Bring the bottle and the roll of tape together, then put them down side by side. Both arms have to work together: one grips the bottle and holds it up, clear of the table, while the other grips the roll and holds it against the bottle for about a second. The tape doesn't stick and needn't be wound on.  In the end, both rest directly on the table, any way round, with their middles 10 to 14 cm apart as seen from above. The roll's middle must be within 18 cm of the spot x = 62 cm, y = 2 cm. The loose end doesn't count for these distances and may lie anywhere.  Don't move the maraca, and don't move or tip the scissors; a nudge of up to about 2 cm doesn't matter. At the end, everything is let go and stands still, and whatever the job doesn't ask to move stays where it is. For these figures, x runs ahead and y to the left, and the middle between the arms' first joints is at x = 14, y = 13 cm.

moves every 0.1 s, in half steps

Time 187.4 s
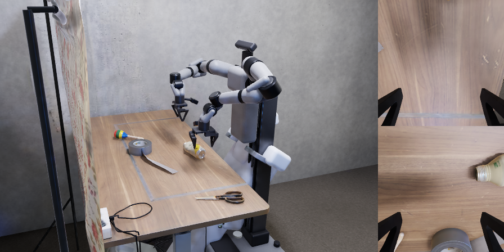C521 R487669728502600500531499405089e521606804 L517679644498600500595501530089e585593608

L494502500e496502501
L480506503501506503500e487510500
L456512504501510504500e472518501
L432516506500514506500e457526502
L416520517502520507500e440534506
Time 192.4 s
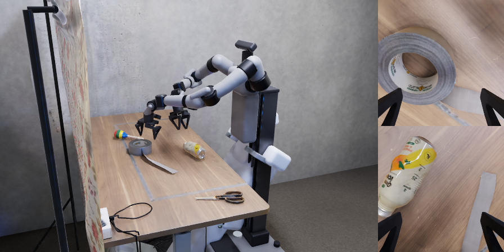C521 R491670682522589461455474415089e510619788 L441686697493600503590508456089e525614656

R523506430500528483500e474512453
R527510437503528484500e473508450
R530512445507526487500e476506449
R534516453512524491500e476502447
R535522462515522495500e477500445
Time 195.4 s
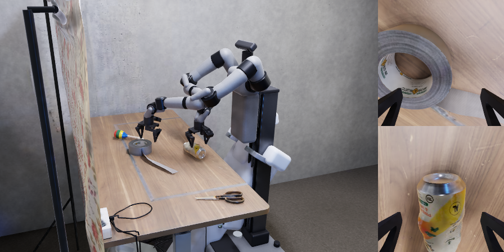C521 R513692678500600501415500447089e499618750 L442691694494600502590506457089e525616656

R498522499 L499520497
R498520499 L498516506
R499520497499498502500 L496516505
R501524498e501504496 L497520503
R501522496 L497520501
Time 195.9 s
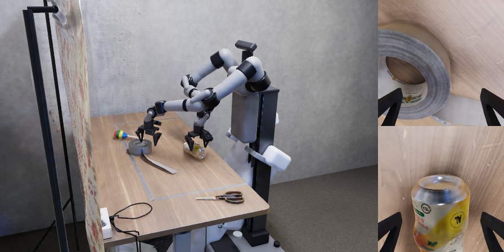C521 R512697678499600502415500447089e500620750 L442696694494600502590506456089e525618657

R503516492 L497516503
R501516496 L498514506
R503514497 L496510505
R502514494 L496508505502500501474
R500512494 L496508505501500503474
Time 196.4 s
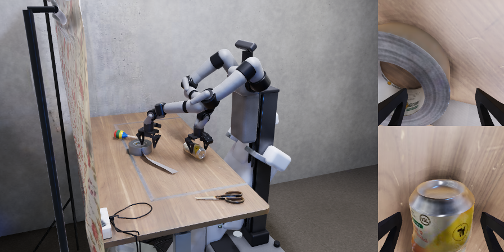C521 R512700678500600502415501447089e500622750 L441699693494600502590506457069e525619659

R502512494 L498510506501500503486
R502512494 L498510506
R500512494e499498497 L496510505
R501510496e499496497 L496508505
R501510496 L496508505
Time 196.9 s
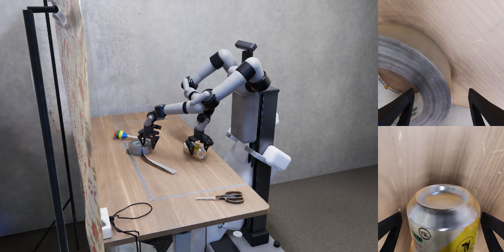C521 R512703678500600502415501447089e501623749 L441701693494600502590506457062e525620661

R498508495 L496508505
R501510496 L496510505
R502510494 L495508507
R502512494 L497508508
R504512495 L498508506
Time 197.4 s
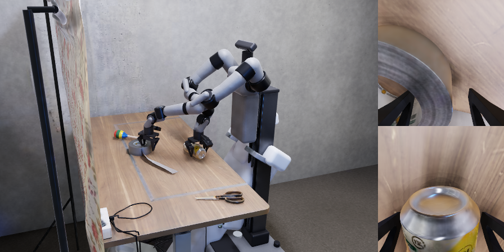C521 R512705678499600502415501447089e501623749 L441704694494600502590506457062e524620662

R504508495 L498506506
R502504494 L497502503
R500502494 L496498505
R499502496 L496498505
R499502496 L497498503
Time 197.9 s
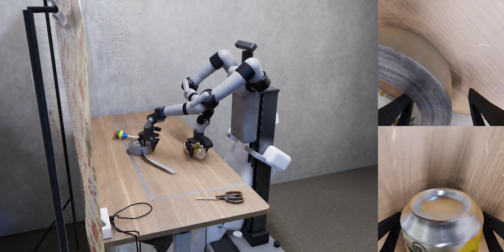C521 R512706678500600502415501447089e501624749 L441704694494600502590506457062e524621663

R499502496 L497498503
R501502498 L497498503
hold
hold
hold
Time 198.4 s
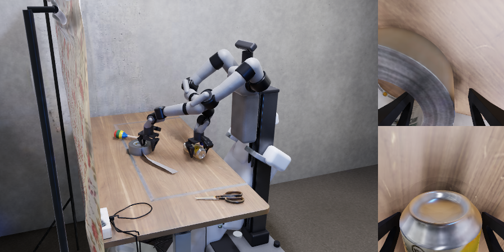C521 R512706678499600501416500446089e501624749 L441704694493600502590507457062e524621663

hold
R500500500498498499460 L500500500500500500460
R500500500498498499460 L501500498500500500460
R499498502500500500460 L500500500500500500460
R499500502502500501460 L500500500500500500468
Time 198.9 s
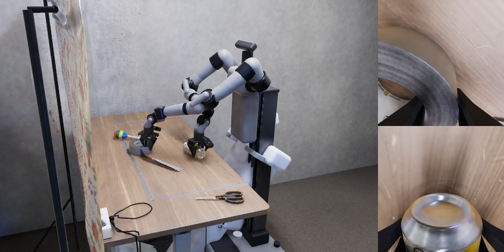C521 R512706677500600500416500446063e501624749 L441704694493600503590507457034e524621663

R499500502500500500460 L500500500500500500468
R501500503500500500460 L501500498500500500468
R502488501 L501488498
R500476500 L500476500
R500480500 L500482500
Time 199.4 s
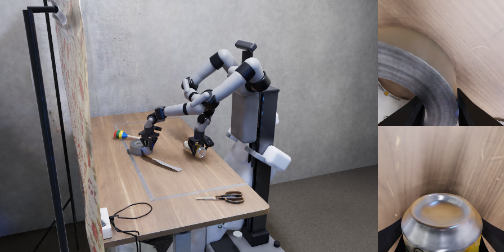C521 R513704677499600499416498445063e501623749 L442704694494600503590507456034e525621661

R497478501 L494472500
R499472502 L494462504
R498466499 L492454506
R499476497 L490466503
R498490499 L493482502
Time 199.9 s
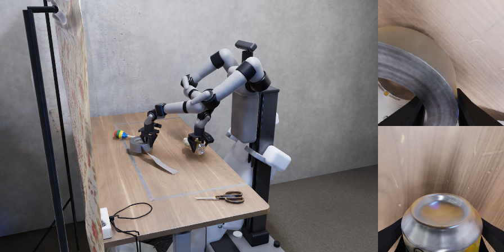C521 R512699677498600499417498445063e500620750 L442699694494600503590507456033e525619658

R502496501 L495490502
L496490505
L496490505
L496490505
L496490505
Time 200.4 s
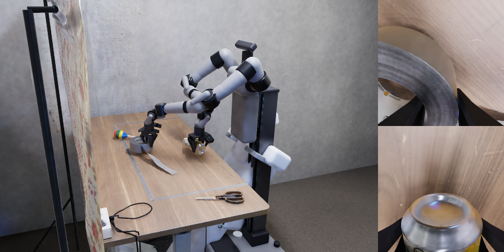C521 R513699677499600500416499445063e500620750 L442699694494600503590507457033e525619658

L495492502
L497496501
hold
hold
hold
R497500501e500496500
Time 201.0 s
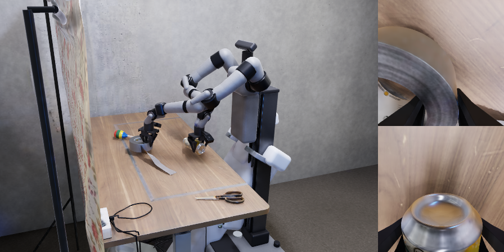C521 R513699678499600500416499446063e500619750 L441698694493600503590507457033e525619658

R492502504499494502490e499488504
R483502507497486508490e497476509
R476506515499478510490e497464516
R473506522498474512490e498454518
R467504527498470512490e498444523
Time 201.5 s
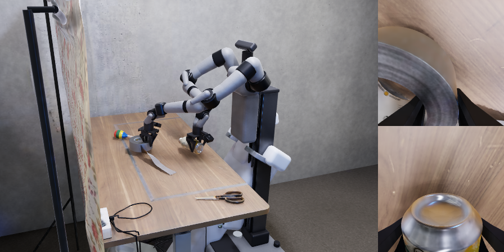C521 R509699681495600498426495433063e499611753 L441698694493600503590507457033e525619658

R466502537500468513490e501436526
R463500544500466513490e505428527
R465498551500464511490e510424531
R467494558501464509490e516422533
R473490565502466507490e521422535
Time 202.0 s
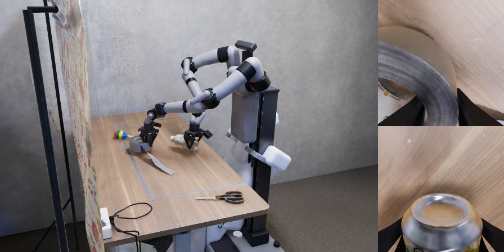C521 R503699693490599497450493413063e501594760 L441698694493600503590507457033e525619658

R476486572503468503490e528422535
R484484575503470499490e532424535
R490480577503474499490e537430534
R495480575503478497490e539438533
R500478570502480494490e541444529
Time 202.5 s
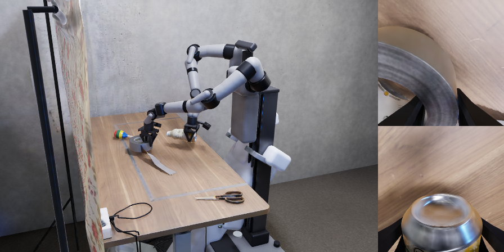C521 R503695712494600499473498404063e509577769 L441698694493600503590507457033e525619658

R508478562502484494490e539452527
R508480556502488494490e536460524
R509484546500490494490e531470520
R509488533498492495490e522478514
R503494520e514488509
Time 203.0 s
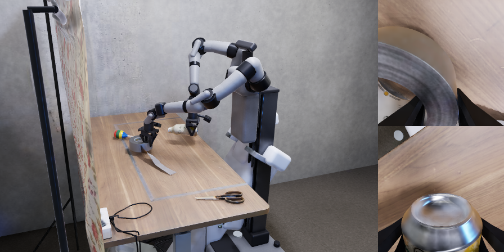C521 R505691724500600501481501402063e517569774 L441698694493600503590507457033e525619658

R502498507e506496502
hold
hold
R503504503
R504504501
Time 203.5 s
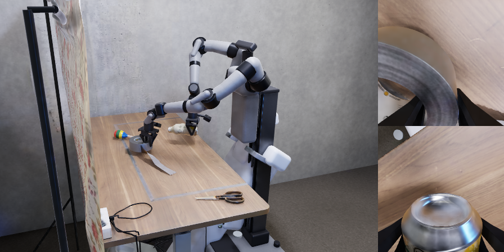C521 R505691725499600500481500402063e517568774 L441698694493600503590507457033e525619658

hold
hold
L501494498499506502490e502496494
L502482494495524507490e506490477
L514468490491548514490e514478450
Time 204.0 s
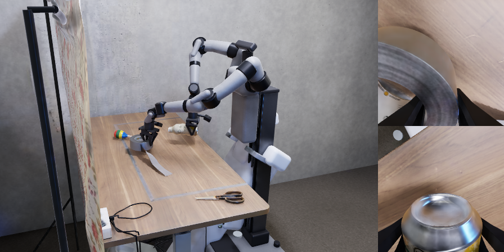C521 R505691724500600500481500402063e517568774 L442696694491600501584508447033e526617655

L538464482490564516490e524466428
L575468476490574509490e535454415
L612480466492576499490e544446412
L640490459493572489490e549442418
L647494457497562484490e551444429
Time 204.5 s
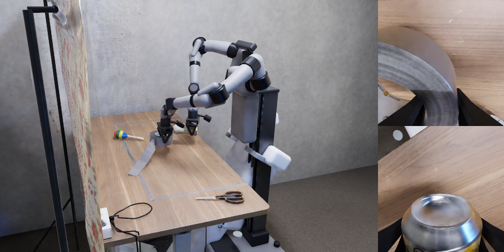C521 R505691724500600500482500402063e517568774 L468690689492600501533504406033e534606637

L630494462500546483490e545452446
L586494473502526488490e531470466
L534496487502508494490e514486486
L509498499
L507502505
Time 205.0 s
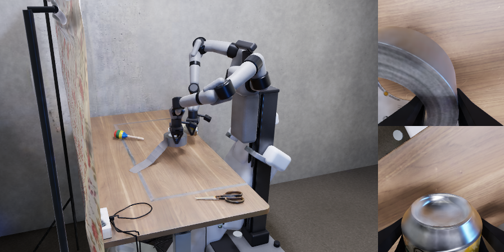C521 R505691724500600500481500402063e517568774 L481689685498600502517502402033e540600631

L508502503
L508502503
L503502503
hold
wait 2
L505502515
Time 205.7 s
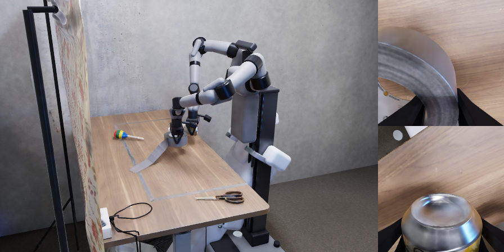C521 R505691724500600500482500402063e517568774 L482689685499600503517503402033e540600631

L506500525
L507500528
L503500527
L502502518
L504502514
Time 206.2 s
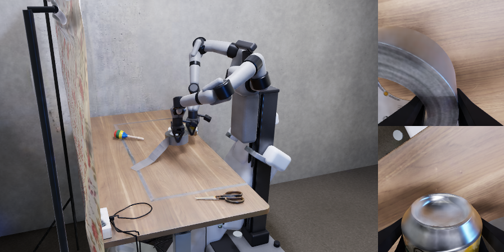C521 R505691724500600500482500402063e517568774 L483689690499600504517504402033e539601632

L504502514
L504502514
L502502513
L503500516
L505500517
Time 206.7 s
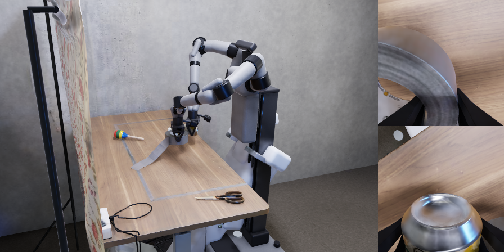C521 R505691725500600500481500402063e518568774 L483689692499600502517502402033e538601633

L505500515
L504500514
L504500512
L504500512
L504500512
L504500512
L502500511
L502498511
